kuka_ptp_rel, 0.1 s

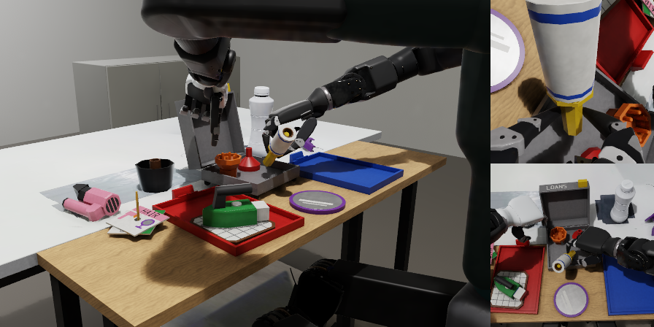R joints -69 -35 84 4 3 7 0, 455 28 80, 1 58 -82, 72 56 40, 19, tips 20 73 204, 16 114 201, 3 69 135, -20 76 137, -43 84 138. L joints -86 49 -96 3 10 5 -11, 521 136 124, 7 -11 -99, 70 -70 13, 54, tips 5 78 186, 9 151 181, 20 97 133, 42 104 129, 65 111 125. Camera -164 746 349, 67 -68 -29, -72 -70 0

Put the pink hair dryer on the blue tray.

R: PTP_REL {A1 -2.06, A2 1.45, A3 1.34, A4 0.95, A5 -1.53, A6 -0.15, A7 1.68}
R: GRIP(0.0)
L: PTP_REL {A1 -0.25, A2 0.47, A3 -1.55, A4 0.06, A5 3.78, A6 -0.48, A7 0.69}
L: GRIP(58.4)
